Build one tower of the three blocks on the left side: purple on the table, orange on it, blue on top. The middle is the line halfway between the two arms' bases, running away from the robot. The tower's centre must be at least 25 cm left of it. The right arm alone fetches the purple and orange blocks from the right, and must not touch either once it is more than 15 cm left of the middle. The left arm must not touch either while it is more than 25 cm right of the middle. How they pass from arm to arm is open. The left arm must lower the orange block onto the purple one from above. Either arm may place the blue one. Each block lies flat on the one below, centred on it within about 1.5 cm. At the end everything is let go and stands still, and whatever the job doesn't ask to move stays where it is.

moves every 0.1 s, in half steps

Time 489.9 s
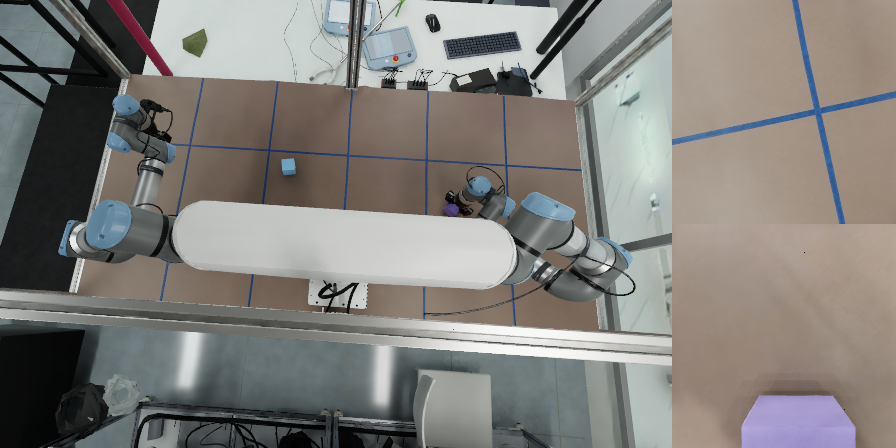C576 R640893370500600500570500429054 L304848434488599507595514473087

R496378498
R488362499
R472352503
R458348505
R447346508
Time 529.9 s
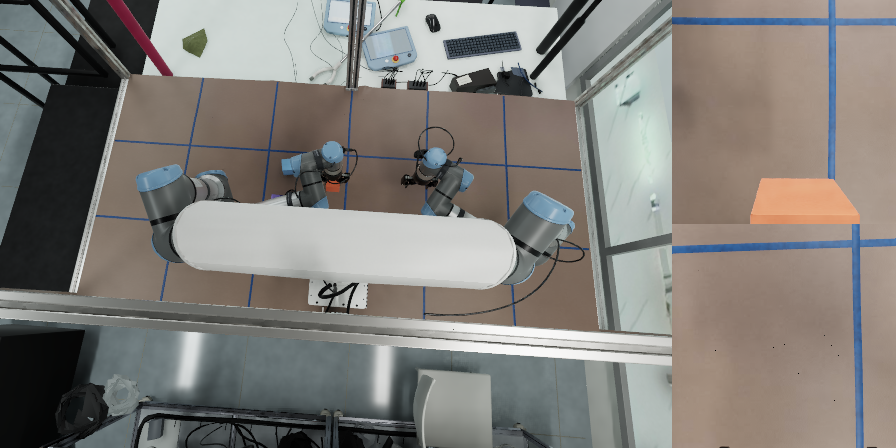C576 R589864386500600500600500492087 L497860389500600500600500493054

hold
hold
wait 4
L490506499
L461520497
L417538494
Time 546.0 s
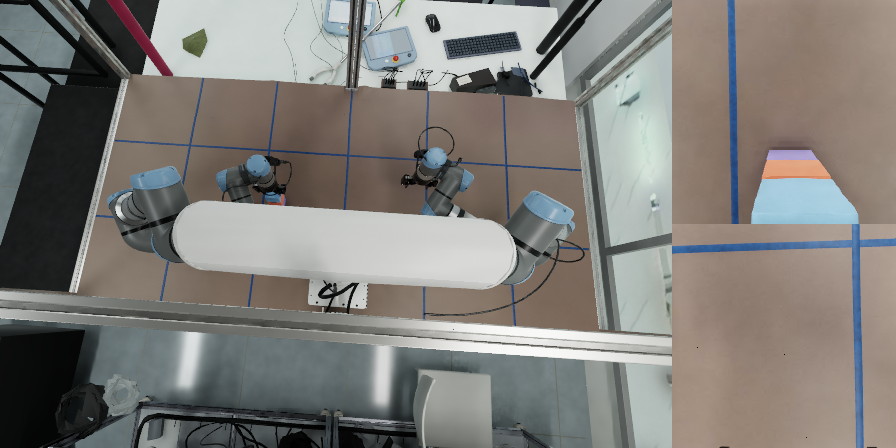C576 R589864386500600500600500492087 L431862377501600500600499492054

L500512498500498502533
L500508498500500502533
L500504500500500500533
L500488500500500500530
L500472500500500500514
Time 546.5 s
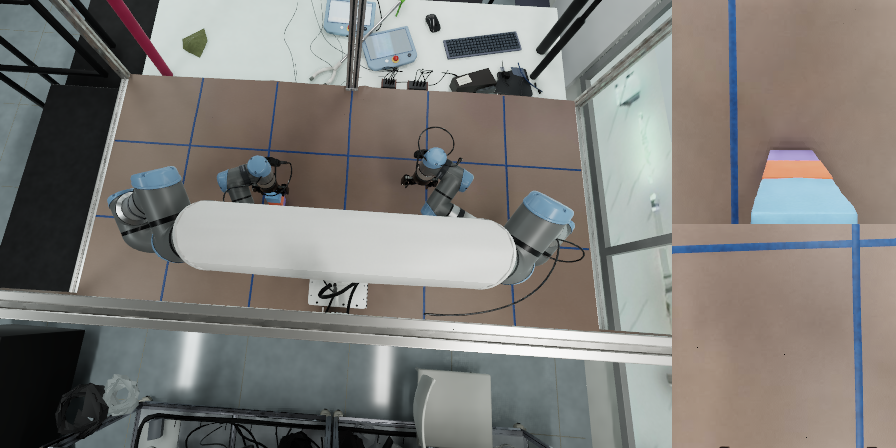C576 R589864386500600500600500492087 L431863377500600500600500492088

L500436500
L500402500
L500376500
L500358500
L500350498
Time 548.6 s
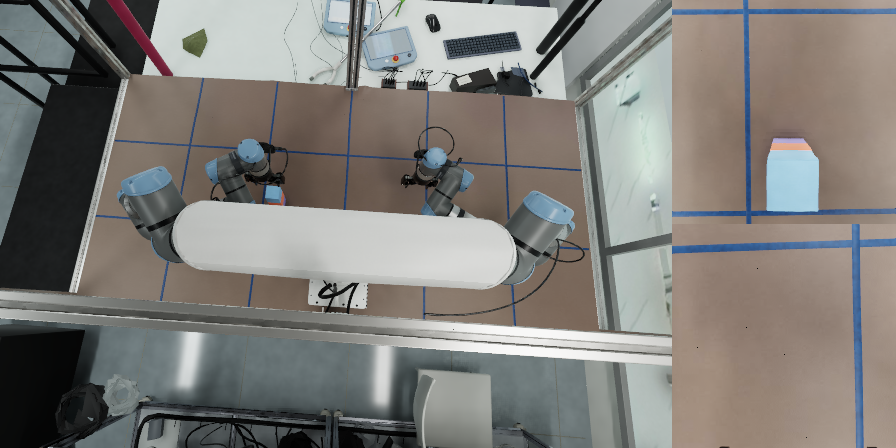C576 R589864386500600500600500492087 L431832377500600500600500492087

hold
hold
hold
hold
hold
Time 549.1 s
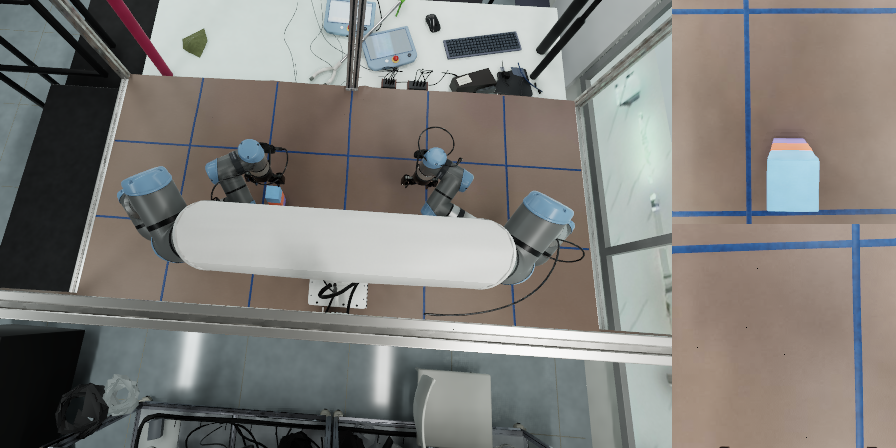C576 R589864386500600500600500492087 L431832377500600500600500492087

hold
hold
hold
hold
hold
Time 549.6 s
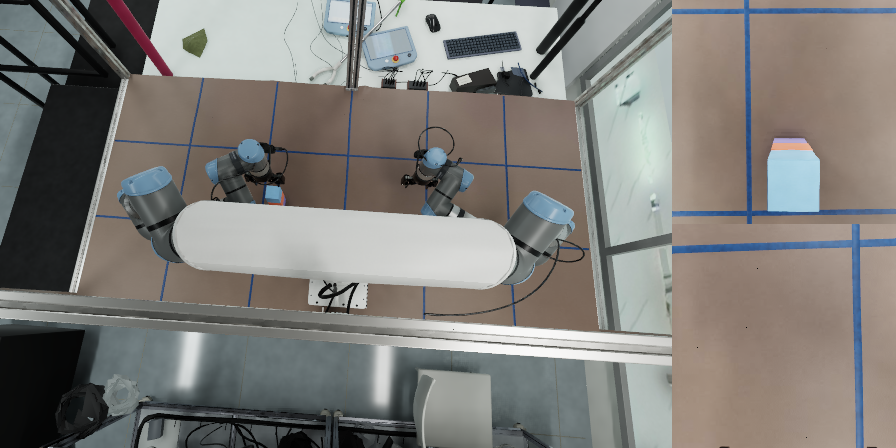C576 R589864386500600500600500492087 L431832377500600500600500492087

hold
hold
hold
hold
hold
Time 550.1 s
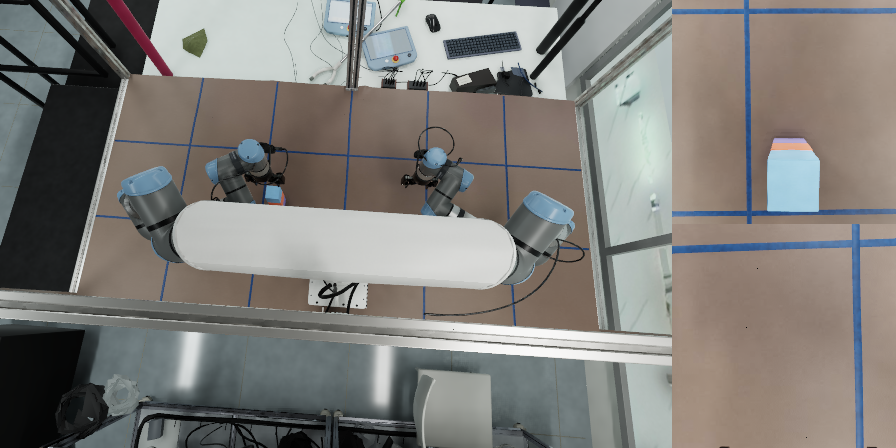C576 R589864386500600500600500492087 L431832377500600500600500492087

done
